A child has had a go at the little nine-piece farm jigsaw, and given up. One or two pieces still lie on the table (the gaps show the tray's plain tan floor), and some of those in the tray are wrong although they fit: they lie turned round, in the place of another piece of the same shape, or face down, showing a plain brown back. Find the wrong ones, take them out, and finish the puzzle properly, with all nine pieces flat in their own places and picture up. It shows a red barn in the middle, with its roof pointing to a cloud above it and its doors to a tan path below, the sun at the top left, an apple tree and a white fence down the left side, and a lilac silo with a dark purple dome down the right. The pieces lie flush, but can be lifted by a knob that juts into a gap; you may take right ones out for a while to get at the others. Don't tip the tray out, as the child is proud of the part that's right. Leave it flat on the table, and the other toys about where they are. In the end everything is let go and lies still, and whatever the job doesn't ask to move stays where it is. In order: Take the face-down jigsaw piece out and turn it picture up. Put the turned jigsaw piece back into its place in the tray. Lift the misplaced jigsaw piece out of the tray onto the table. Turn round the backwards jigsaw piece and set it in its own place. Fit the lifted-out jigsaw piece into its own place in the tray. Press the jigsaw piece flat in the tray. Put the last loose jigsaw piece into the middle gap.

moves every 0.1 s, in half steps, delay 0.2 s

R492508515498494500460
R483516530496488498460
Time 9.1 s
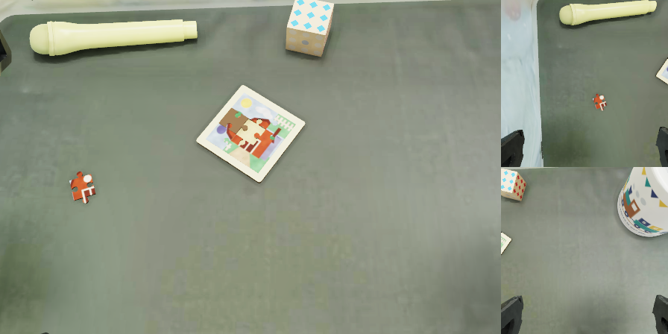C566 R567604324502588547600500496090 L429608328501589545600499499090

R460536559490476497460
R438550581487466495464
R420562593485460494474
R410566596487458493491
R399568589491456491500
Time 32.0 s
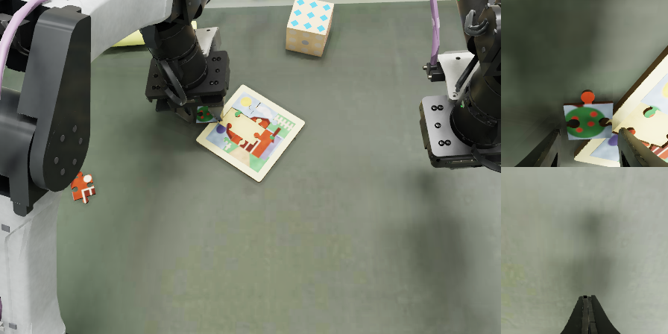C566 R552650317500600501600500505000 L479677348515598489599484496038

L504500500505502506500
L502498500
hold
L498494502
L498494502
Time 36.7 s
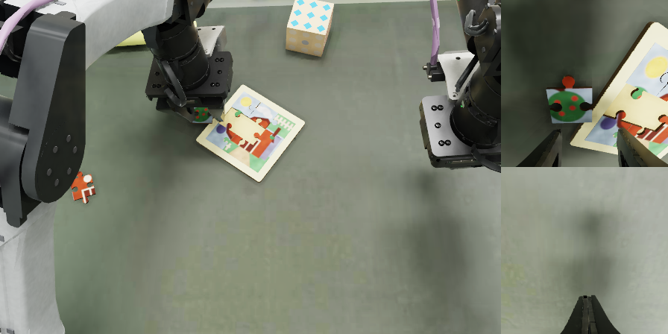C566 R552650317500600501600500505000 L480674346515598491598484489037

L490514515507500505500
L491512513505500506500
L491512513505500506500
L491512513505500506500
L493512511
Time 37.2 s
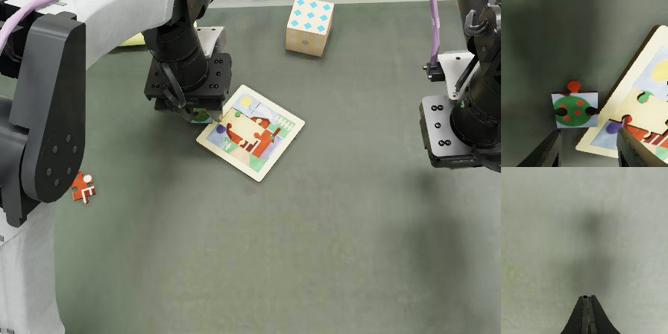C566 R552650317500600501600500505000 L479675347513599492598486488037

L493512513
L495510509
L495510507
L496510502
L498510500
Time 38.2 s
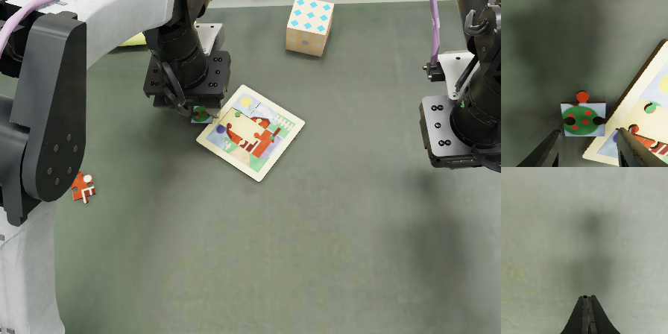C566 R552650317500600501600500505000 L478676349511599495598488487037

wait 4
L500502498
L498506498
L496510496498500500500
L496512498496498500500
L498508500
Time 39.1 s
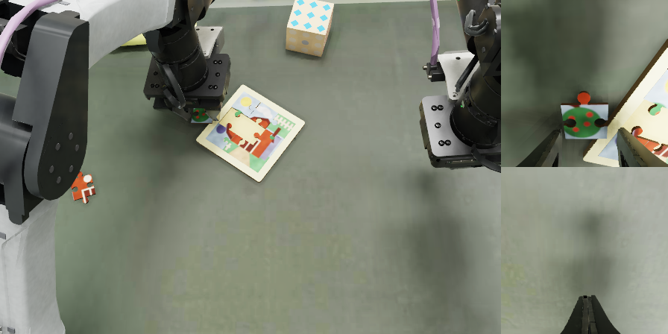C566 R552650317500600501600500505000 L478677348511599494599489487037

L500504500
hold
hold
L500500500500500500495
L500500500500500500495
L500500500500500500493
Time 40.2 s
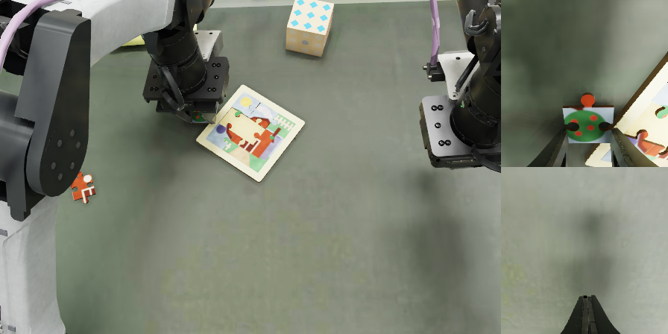C566 R552650317500600501600500505000 L478678348511599492599488488028

R481500526500466500514 L503464510510500497506
R456500555502428498508 L503450514513500495500
R434500580504398500500 L506436517517500494500
R411506592506374499500 L487424505518496496500
R402512595508360499500 L467418493516492498500
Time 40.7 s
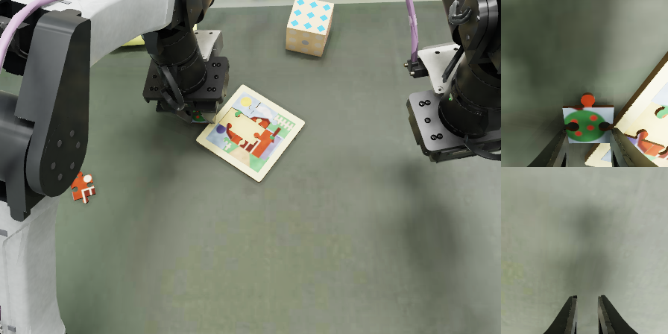C566 R548650321500600500597500524014 L478678348511599493599488488028

R391520588508352499500 L429410459511482505500
R382524583508350499500 L400404432505476510500
R375532574508348499500 L383404402501470514500
R368536566508346499500 L379406388501468514500
R363544553508346499500 L393424381500470514500
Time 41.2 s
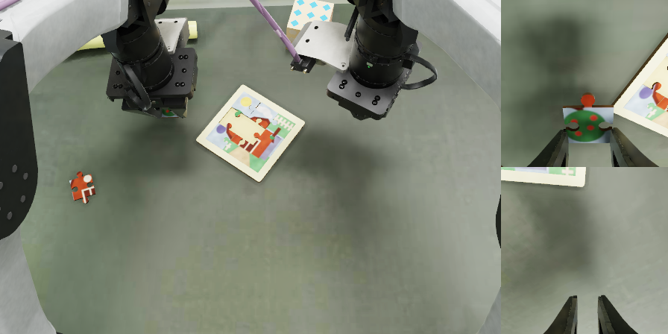C566 R527655339500600502545498589014 L467665343510600499599490496028

R358550545510346499500 L407440381498470514500
R364556529508354497500 L433460405497478512500
R371558520506364497500 L454472425497482508500
R404554508504392498500 L475482456499490506500
R432550503500418498500 L489488475500494504500
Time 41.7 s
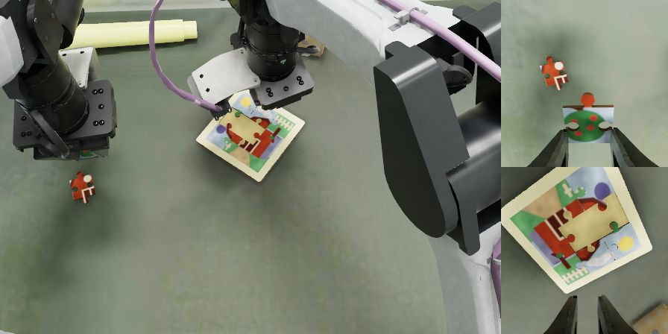C566 R499666347498600504455495589014 L447653323502600500599498514028

R466538498498448496500 L497490486
R482530498496470498500 L499490490
R491524495496484498500 L499490490
R491520493496490498500 L499488490
R491518493496492498500 L499490492
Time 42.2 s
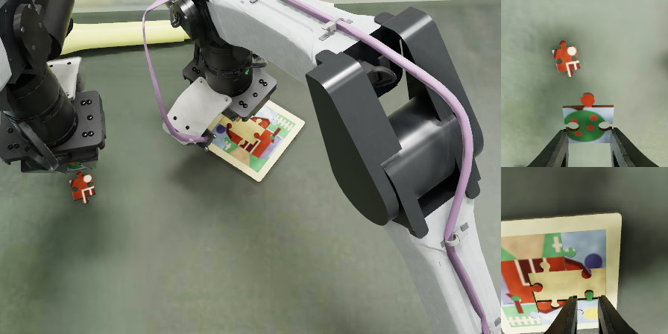C566 R489674348499600503423497564014 L445653319500600498599501516028

R491516491496494498500 L502492496
R491512493496494500500
R491508495
R491508495
R491508495
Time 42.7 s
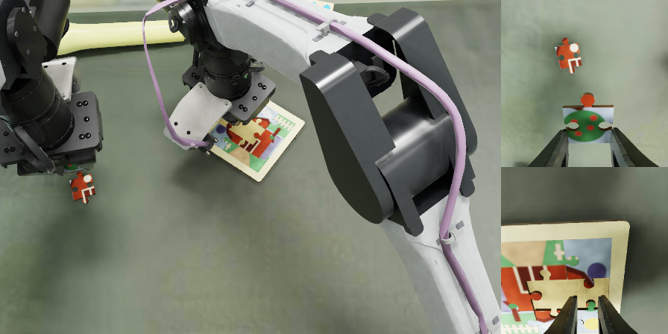C566 R489676347500600502422499562014 L445651319499600500598501518028

R491508495
R494506497
R494502497
R496500496
hold
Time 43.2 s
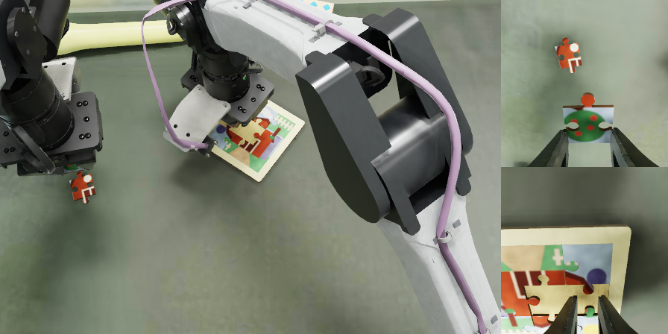C566 R488677347500600501421499561014 L445651318499600500598501518028

hold
hold
hold
hold
R502504500
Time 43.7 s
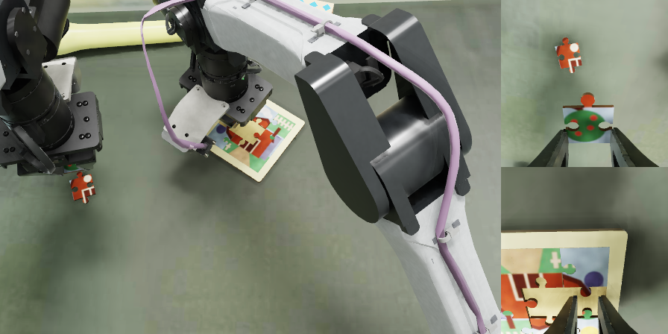C566 R487677347499600501420499560014 L445651318499600500598501518028

R502506498500498498500
R502510498
R502514496498498496500
R502514498
R504512498
R502504500
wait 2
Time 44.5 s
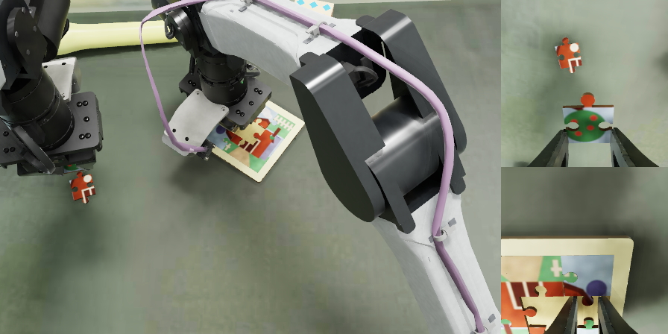C566 R487679346500600500420500560014 L445651318499600500598501518028

R500500500500500500495
R500500498500500500495
R500500498500500500495
R500500498500500500495
R500500500500500500495
hold
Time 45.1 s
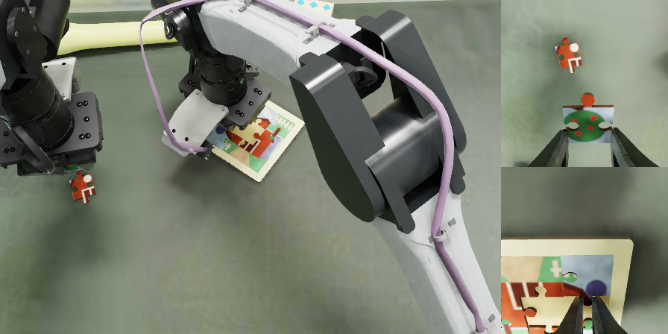C566 R487679346500600500420500560005 L445651318499600500598501518028

hold
R496482504504500504506
R495464507509500505500
R493450511511500507500
R491436513513500509500
R499438510513520511500
R509442507511538509500
R528454499507578509500
R544466495503610510500
R555472492501640512500
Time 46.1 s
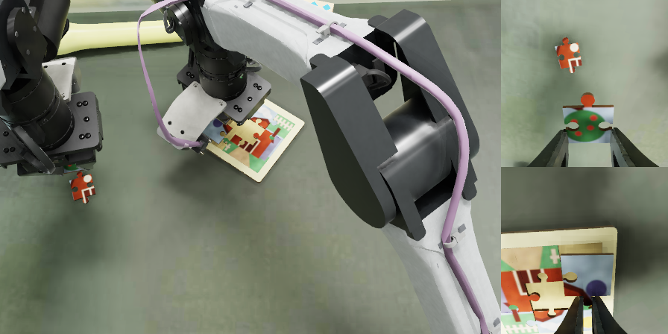C566 R487674346498600503425496566005 L445651318499600500598501518028

R562470495503658512500
R562468495505668513500
R558468494507670513500
R557472492508672515500
R557476490508674515500
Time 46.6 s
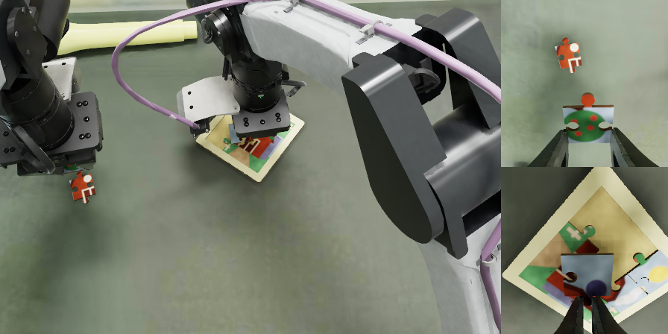C566 R497673341499600501486499599005 L445651318499600500598501518028

R557480488508676515500
R555482488508676515500
R551488488507666513500
R547492487507656513500
R535500492507626509500
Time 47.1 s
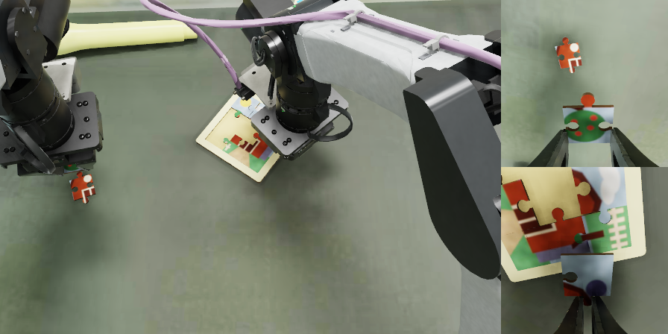C566 R510673334498600501577500564005 L445651318499600500598501518028

R528506495507598505500
R517508504504564504500
R513508509504540502500
R511508511504524500500
R511512509502516498500
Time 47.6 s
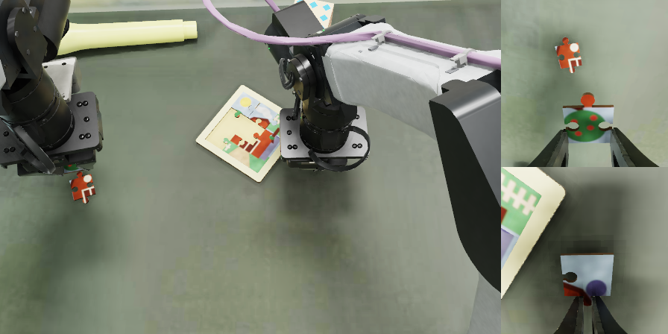C566 R517676329499600500600501498005 L445651318499600500598501518028

R513514507500512498500
R513516507500510498500
R513510507502510498500
R511508507502510498500
R511506509504508500500
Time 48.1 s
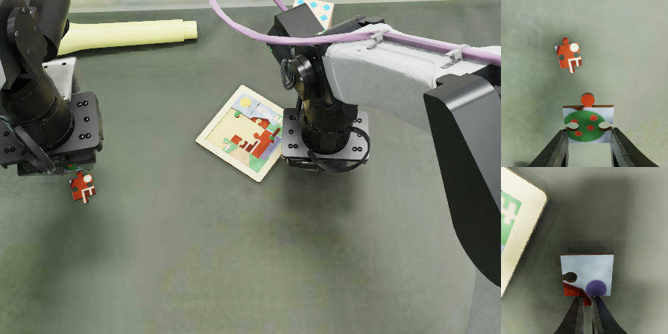C566 R518678329500600499600500492005 L445651318499600500598501518028

R511506509504508500500
R509504509504508500500
R509504507504506500500
R509504505502506500500
R509504505502506500500
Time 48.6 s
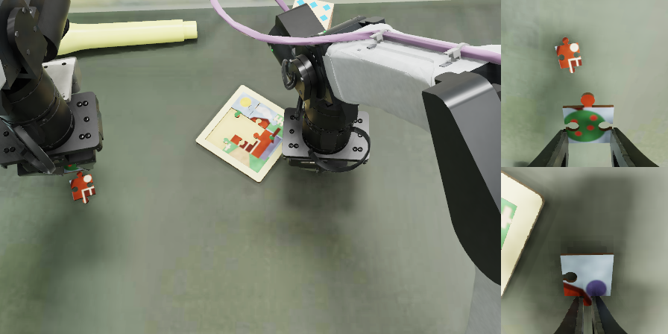C566 R518678329500600499600500491005 L445651318499600500598501518028

R509502505502506498500
R506502503
hold
hold
hold
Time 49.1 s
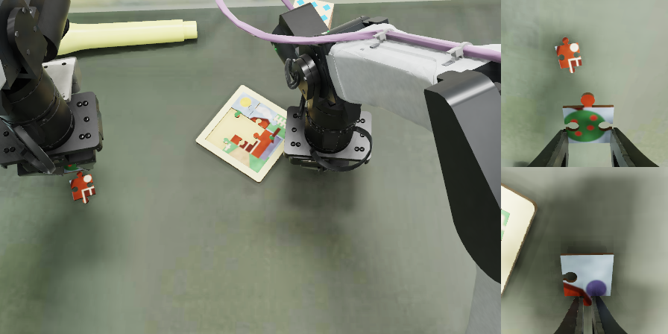C566 R519678329499600499599501489005 L445651318499600500598501518028

R502500500500500500514
R500500500500500500509
hold
hold
hold
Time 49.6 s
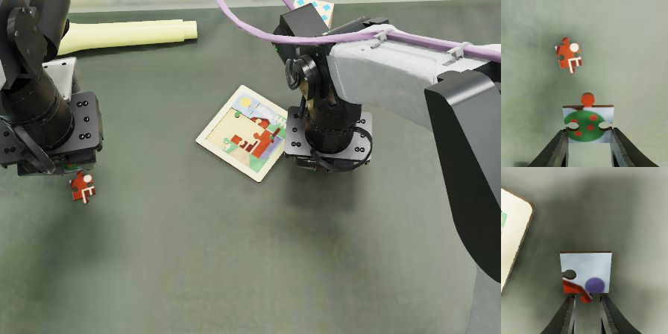C566 R519679329499600499599501488015 L445651318499600500598501518028

hold
R497480506506500503500 L507502511500516500500
R493462513513500505500 L514504521500534500500
R492448517517500508500 L531506545502570500500
R490436519521500510500 L545504568508598497500
R511436513515504506500 L561506584510622497500
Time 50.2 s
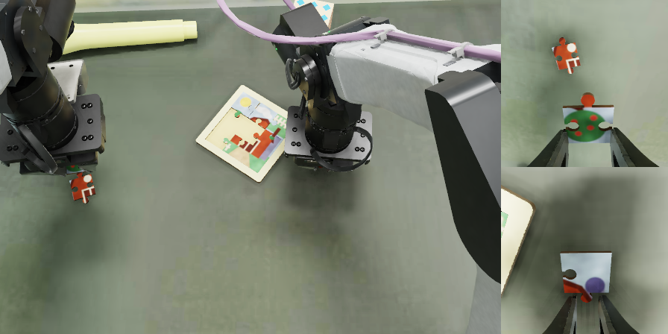C566 R519678330499600500599501488015 L446653319499600497600501509028

R533446505508510503500 L568510585512636497500
R573440488500522500500 L575514582512644499500
R604430473496530498500 L579518580512648499500
R619418451492536497500 L585522577512650501500
R622416437490538497500 L589526575512650501500
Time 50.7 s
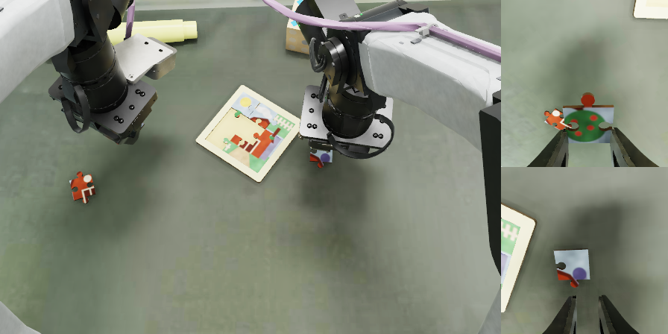C566 R525669332496600507598505480014 L457657333500600500579500439028

R608426422488536497500 L592532569512652501500
R595436413486532498500 L593534564512652501500
R566452422486524500500 L591538557510644501500
R545462437488516499500 L588538549508634503500
R522478457492508499500 L570538535506606501500
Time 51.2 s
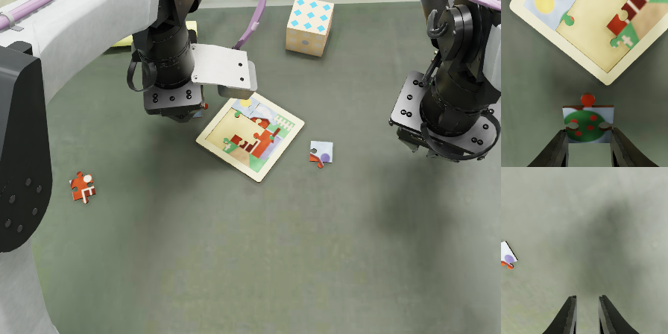C566 R548655323499600504589503455014 L474665346501600503500503400028

R507486471 L551536521502582502500
R502488482 L527528509500552502500
R501488488 L517522504498530502500
R501488490 L512516503498518500500
R501488490 L512514501498510500500
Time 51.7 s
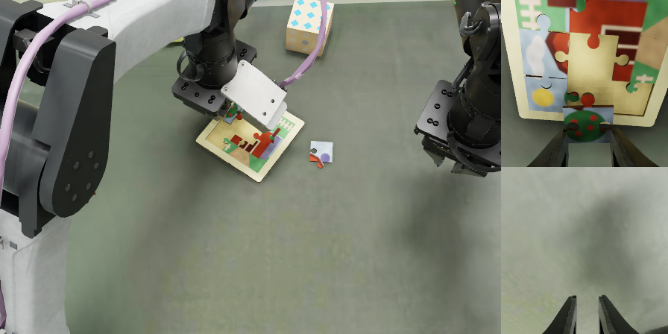C566 R552653318499600499586500450014 L484673350500600502448502415028

R501490492 L512510501498508498500
R501494494 L512506501498506498500
L512502501
L512500501
L512500501
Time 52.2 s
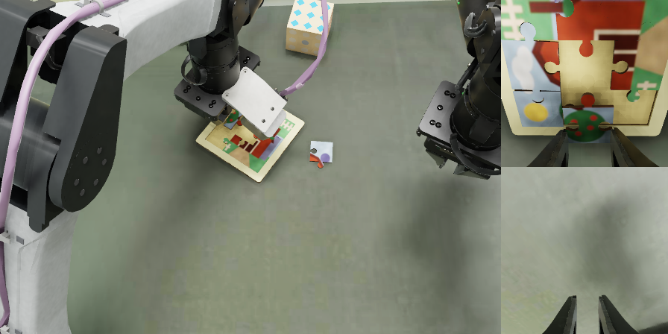C566 R552651316499600500586501450014 L485676350499600500444500417028

L512500501
L510500501
L510500499
L506500497
L504500498
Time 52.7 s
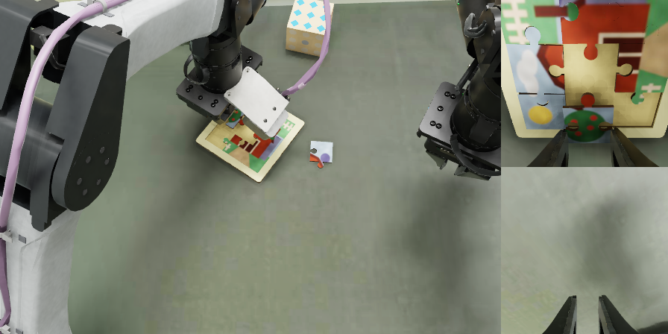C566 R552651316499600499586500450014 L486676350499600501443500418028

hold
hold
hold
hold
hold
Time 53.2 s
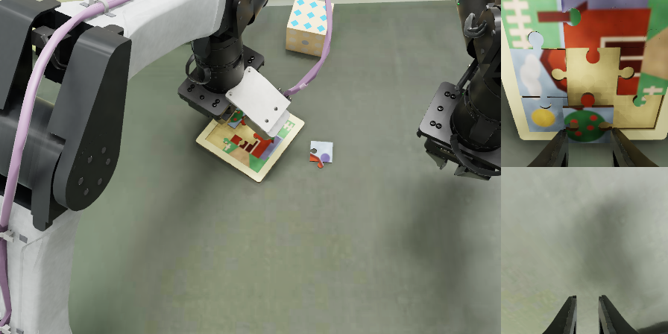C566 R552651316499600499586500450014 L486676350500600501442501418028

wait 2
L498502498
L498504498498500502500
L498506496
L498506496
L498506496
L500504496
L500504496
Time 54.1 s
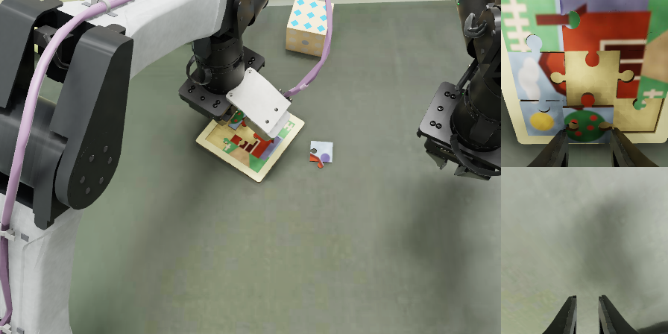C566 R552651316499600499586500450014 L486677350500600500442500418028

L500504496
L500504496
L500504496
L498504496
L498504498
L496504498
L498504500
L498502500
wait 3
L498500500
hold
L496500502500498500500
L496500504
L496498504
L498498504
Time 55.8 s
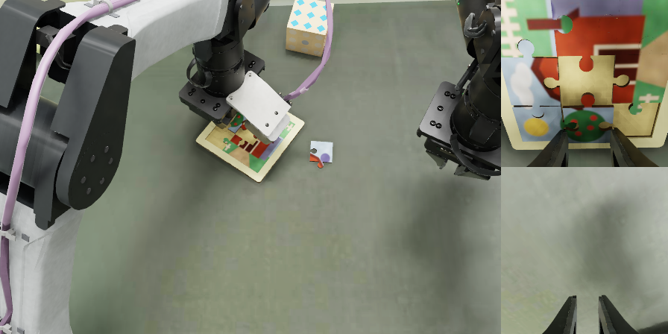C566 R552651316499600500586500450014 L486677349500600499442499419028

L498498504
L498498504
L498498504
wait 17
L500500500500500500514
L500498500500500500510
L500498500500500500505
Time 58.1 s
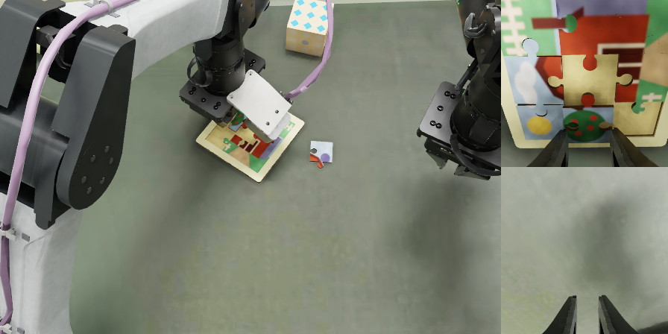C566 R552651316499600500586500450014 L486677349500600499442499418030

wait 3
L502482504504500498500
L505464508508500495500
L505450512512500495500
L507438513515500492500
L517440506515500492500
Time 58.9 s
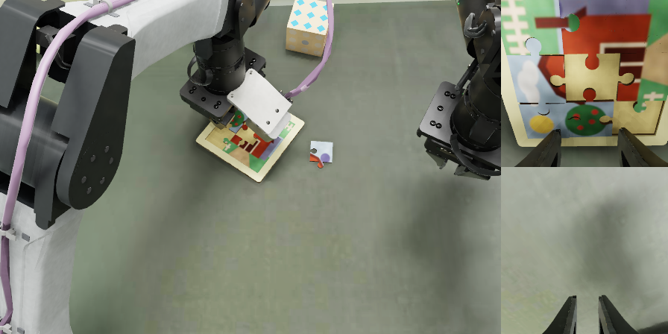C566 R552651316499600500586500450014 L487677350500600500442500418038

L526450497513502493500
L542470477510502495495
L554486462508504495495
L552496458504504498493
L541500467504504498493
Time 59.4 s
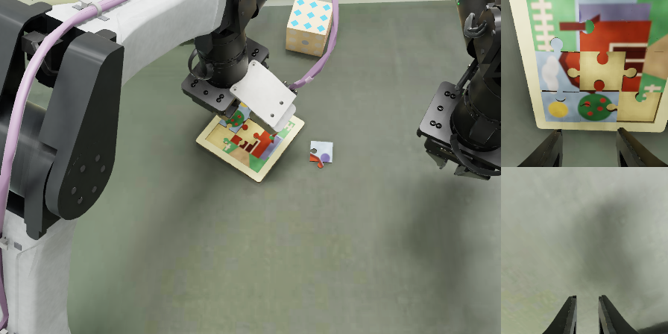C566 R552651316499600500586500450014 L489673349502600503443504418035

L523500485504500498493
L511508491502500500493
L507510491500500500493
L505514491500502500493
L503516492500502502493
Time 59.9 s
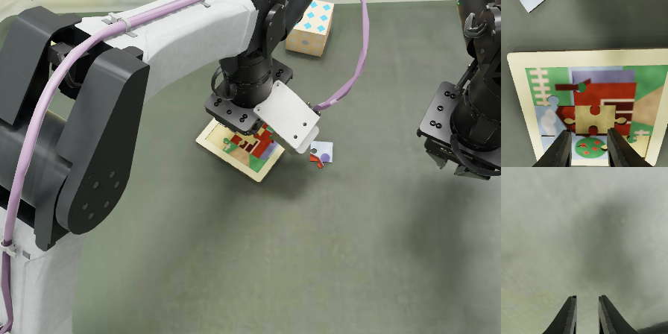C566 R552651316499600500586500450014 L495674344502600502441503419022

L505518489498502502495
L505516489
L505514489
L505510491
L505510491
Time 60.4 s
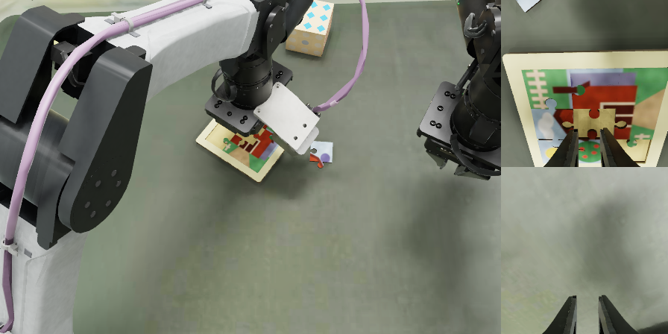C566 R552651316499600500586500450014 L495675344501600502442502419014

L505510491
L505508491
L505508491
L502506496
hold
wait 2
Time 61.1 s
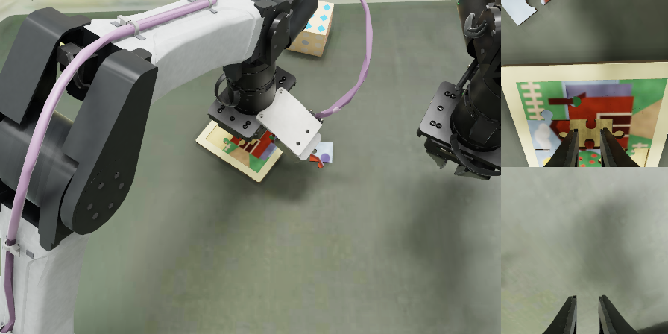C566 R552651316499600500586500450014 L496676343501600501441502420014

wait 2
L500504498
L500508496496500502500
L499510494
L499512494
L502504496
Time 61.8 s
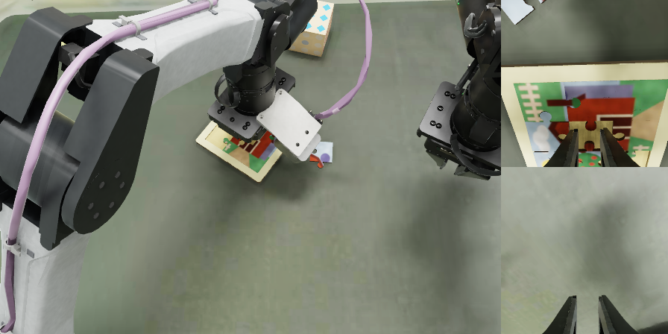C566 R552651316499600500586500450014 L496677343501600501441501420014

hold
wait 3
L502500500500500500495
L500498500500500500495
L500498500500500500495
L500498500500500500495
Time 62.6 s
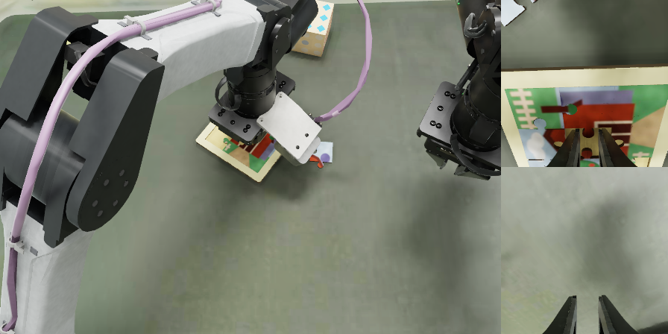C566 R552651316499600500586500450014 L496678342500600501441500419011

L500498500500500500495
L500500500500500500495
L500498500500500500495
L502480504504500498495
L505462510507500493506
R488502515 L507448511511500493500
R475506531502502500500 L510436515515500490500
R444516560504506502500 L485428512513492491500
R415522590506508501500 L461428508509482493500
